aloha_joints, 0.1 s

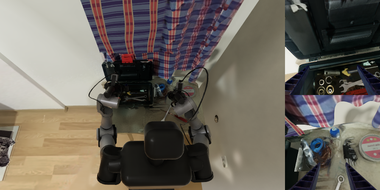R joints -41 -28 8 -130 -20 109 -47, 474 -185 160, 73 2 -68, -10 -99 -13, 56. L joints -43 22 10 -119 20 100 85, 538 219 204, 80 -12 -59, -16 -99 -3, 103. Camera -28 55 1185, 43 -1 -90, -3 -100 -1
[-0.754, 0.383, 0.180, -2.072, 0.353, 1.740, 1.476, 1.00, -0.715, -0.487, 0.145, -2.265, -0.344, 1.906, -0.816, 0.54]

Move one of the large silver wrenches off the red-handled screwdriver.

[-0.754, 0.383, 0.180, -2.072, 0.353, 1.740, 1.476, 1.00, -0.824, -0.724, 0.343, -2.235, -0.573, 1.892, -0.497, 0.50]
